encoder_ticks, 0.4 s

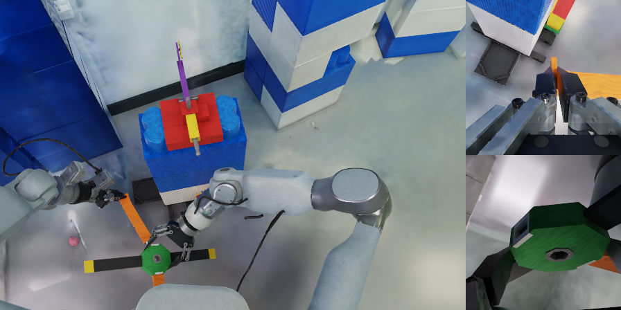R joints -151 -70 89 96 -139 -28 39, 234 153 394, -57 64 -51, -53 -77 -36, 82. L joints 108 20 -42 -102 -76 16 32, 424 283 349, 22 -51 -83, -77 -62 18, 5. Camera 52 -42 1570, 40 0 -92, 4 -100 2
326,1255,3056,3141,471,1730,2493,82,3282,2276,1571,888,1179,2234,2413,5

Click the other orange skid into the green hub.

326,1255,3056,3141,471,1730,2493,70,3327,2509,1468,951,1150,2308,2529,0
